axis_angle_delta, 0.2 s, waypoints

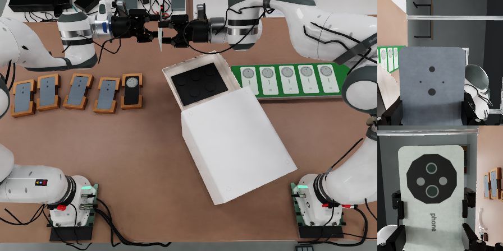R 526 112 400, -1 100 0, 0 0 -100, 73. L 557 115 400, 2 -100 0, 0 0 100, 73. Camera -76 3 1047, 35 2 -94, -1 -100 -2

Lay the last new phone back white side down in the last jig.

right gripper: 8.9
left gripper: 6.5
